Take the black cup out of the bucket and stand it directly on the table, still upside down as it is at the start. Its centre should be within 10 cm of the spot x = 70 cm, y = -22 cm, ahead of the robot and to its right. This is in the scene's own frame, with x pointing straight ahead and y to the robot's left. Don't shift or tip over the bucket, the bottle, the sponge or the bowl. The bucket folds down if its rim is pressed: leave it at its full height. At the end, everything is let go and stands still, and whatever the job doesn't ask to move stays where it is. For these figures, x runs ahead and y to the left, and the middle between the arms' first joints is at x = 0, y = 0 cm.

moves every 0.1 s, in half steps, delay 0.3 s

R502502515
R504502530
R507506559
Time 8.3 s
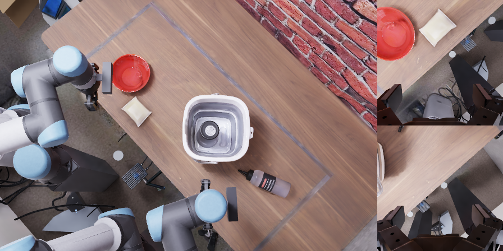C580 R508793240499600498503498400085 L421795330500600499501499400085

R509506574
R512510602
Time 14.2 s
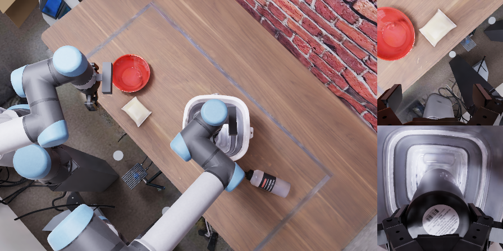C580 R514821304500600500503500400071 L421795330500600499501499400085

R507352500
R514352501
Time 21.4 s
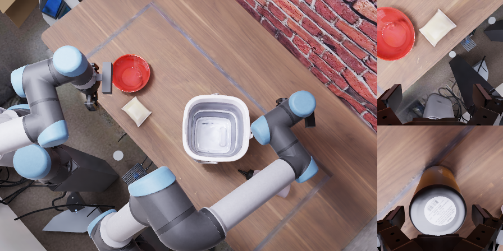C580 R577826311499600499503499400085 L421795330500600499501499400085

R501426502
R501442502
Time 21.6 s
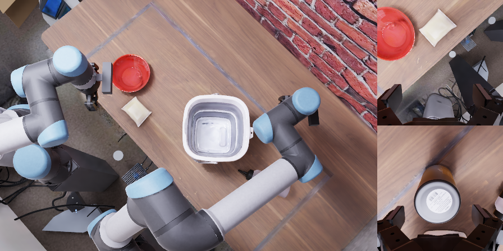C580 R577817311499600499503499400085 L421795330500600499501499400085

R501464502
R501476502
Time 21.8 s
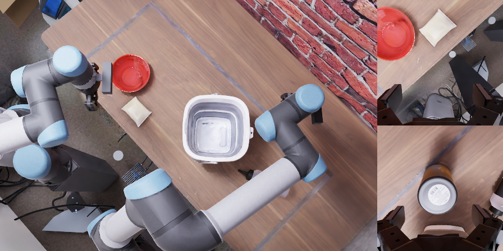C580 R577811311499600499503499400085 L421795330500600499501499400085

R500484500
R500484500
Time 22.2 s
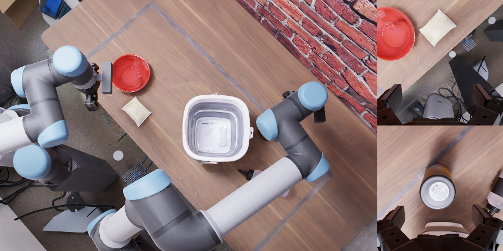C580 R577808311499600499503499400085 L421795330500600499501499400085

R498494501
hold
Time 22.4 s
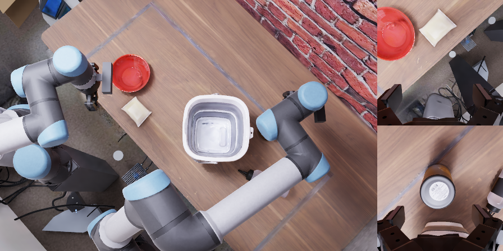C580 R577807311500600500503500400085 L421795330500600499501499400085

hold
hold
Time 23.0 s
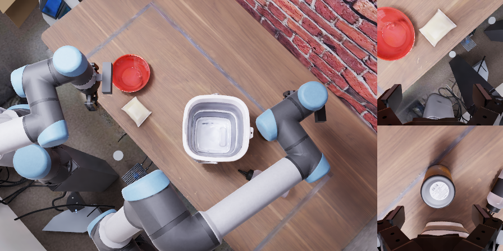C580 R577806311500600500503500400085 L421795330500600499501499400085

hold
hold
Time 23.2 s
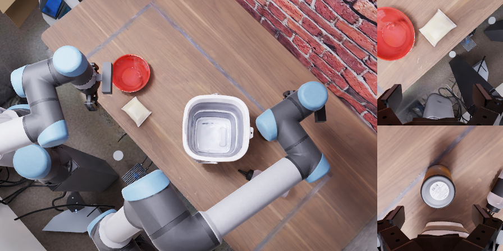C580 R577806311500600500503500400085 L421795330500600499501499400085

hold
hold
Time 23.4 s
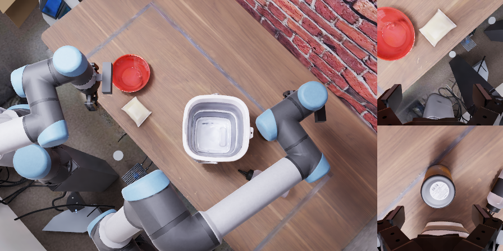C580 R577806311500600500503500400085 L421795330500600499501499400085

hold
hold
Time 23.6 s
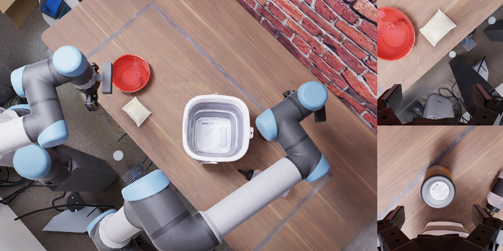C580 R577806311500600500503500400085 L421795330500600499501499400085

hold
hold
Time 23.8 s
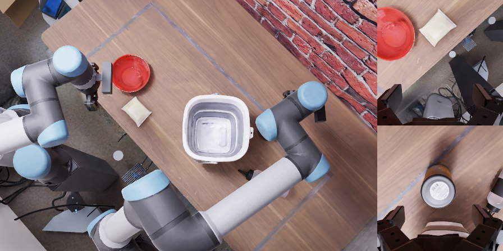C580 R577806311500600500503500400085 L421795330500600499501499400085

done
